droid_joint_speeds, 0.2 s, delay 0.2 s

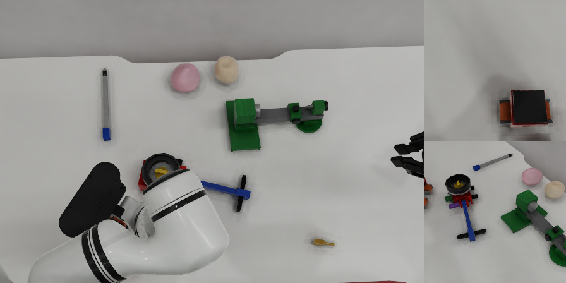R joints 16 63 -117 -72 122 58 -81, 359 -273 191, 30 59 -75, 89 -45 0, 16. L joints -39 -124 127 91 166 113 -302, 269 154 101, 17 29 -94, 86 -50 0, 44. Camera 95 37 796, 45 -2 -90, -5 -100 0

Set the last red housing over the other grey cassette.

[0.00, 0.00, 0.00, 0.00, 0.00, 0.00, 0.00, 0.74, -0.10, 0.10, 0.19, -0.13, -0.23, -0.18, -0.31, 1.00]
